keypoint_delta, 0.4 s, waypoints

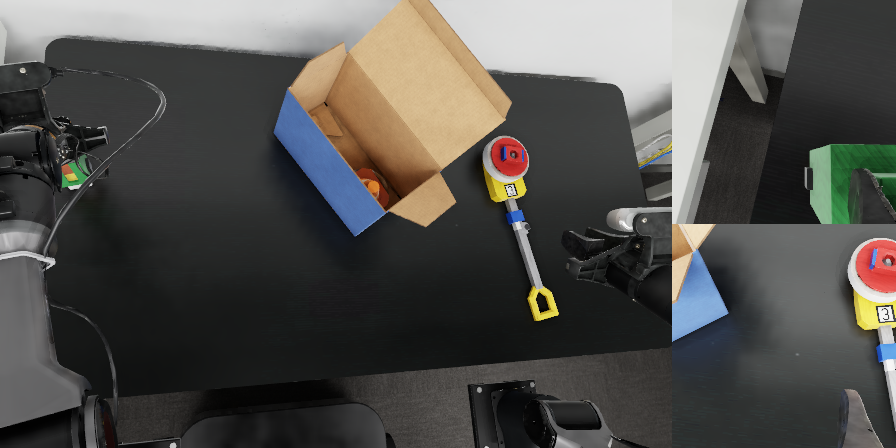R 495 570 152, -10 79 61, 99 1 15, 30. L -209 669 268, -16 86 48, 96 1 29, 18. Camera 850, 24 94 25, 97 -25 0

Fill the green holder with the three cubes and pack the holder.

R500500500504500501495500499 L500504500483500497517500507
